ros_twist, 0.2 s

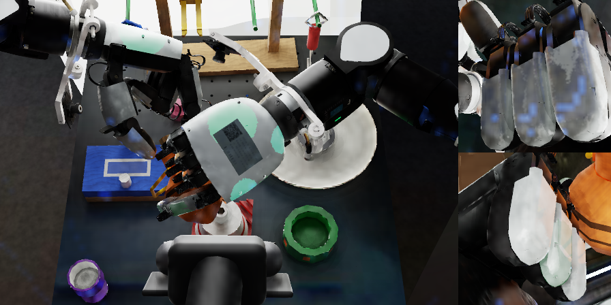R 309 44 216, -13 37 -92, 56 -74 -38, 62, tips 19 111 78, 23 26 87, 22 75 6, 41 72 -3, 58 70 -12. L 366 78 232, -84 -47 -26, 53 -82 -22, 36, tips 27 -102 78, 30 -44 85, 13 -78 8, 31 -76 -3, 47 -74 -13. Camera 3 0 859, 48 1 -87, 0 -100 -1

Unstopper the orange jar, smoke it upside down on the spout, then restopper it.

right_twist: {linear: {x: 0.000, y: 0.000, z: 0.000}, angular: {x: 0.00, y: 0.00, z: 0.00}}
right_gripper: {position: 0.046}
right_thumb: {thumb_x: 0.000, thumb_y: 0.000, thumb_z: 0.000}
right_index: {index_x: 0.000, index_y: 0.000, index_z: 0.000}
right_middle: {middle_x: 0.000, middle_y: 0.000, middle_z: 0.000}
right_ring: {ring_x: 0.000, ring_y: 0.000, ring_z: 0.000}
right_little: {little_x: 0.000, little_y: 0.000, little_z: 0.000}
left_twist: {linear: {x: 0.001, y: -0.001, z: 0.003}, angular: {x: 0.01, y: -0.02, z: 0.00}}
left_gripper: {position: 0.003}
left_thumb: {thumb_x: 0.001, thumb_y: 0.011, thumb_z: -0.002}
left_index: {index_x: 0.000, index_y: -0.010, index_z: -0.003}
left_middle: {middle_x: 0.000, middle_y: 0.000, middle_z: 0.000}
left_ring: {ring_x: 0.000, ring_y: 0.000, ring_z: 0.000}
left_little: {little_x: 0.000, little_y: 0.000, little_z: 0.000}
